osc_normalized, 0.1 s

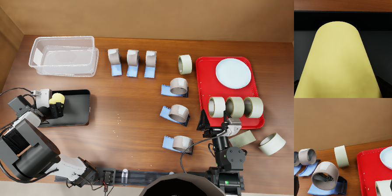R 244 -234 211, 100 9 -2, 8 -97 -22, 93. L 295 470 61, 60 4 -80, 12 -99 5, 75. Camera 0 13 908, 39 2 -92, 5 -100 0

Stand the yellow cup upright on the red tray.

[0.000, 0.000, 0.000, 0.000, 0.000, 0.000, -1.00, -0.003, -0.005, 0.027, 0.031, 0.142, -0.066, 0.27]
